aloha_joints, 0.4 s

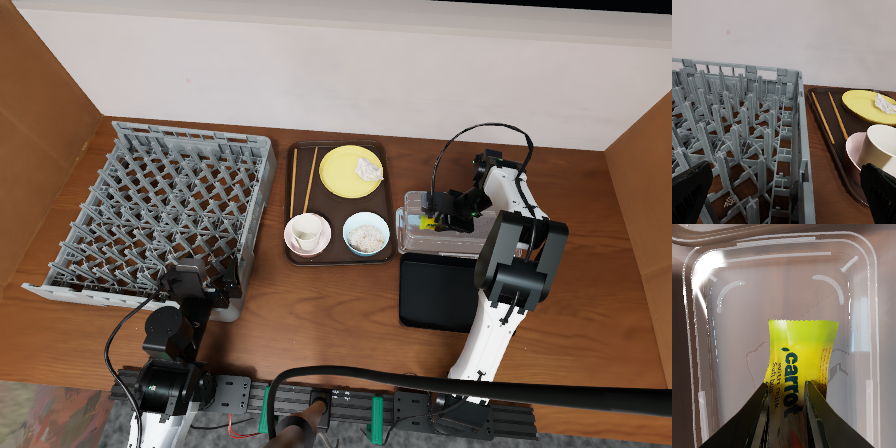R joints -9 133 105 -65 -19 -98, 437 -267 48, 1 34 -94, 100 -3 -1, 20. L joints -3 1 0 -10 -1 -5, 242 246 176, 99 0 -15, 1 -100 7, 91. Camera 4 -24 849, 46 3 -89, 8 -100 1
[-0.059, 0.012, 0.007, -0.166, -0.023, -0.083, 1.00, -0.149, 2.329, 1.836, -1.134, -0.338, -1.714, 0.22]

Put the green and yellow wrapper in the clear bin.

[-0.059, 0.012, 0.007, -0.166, -0.023, -0.083, 1.00, -0.149, 2.331, 1.834, -1.134, -0.335, -1.706, 0.41]
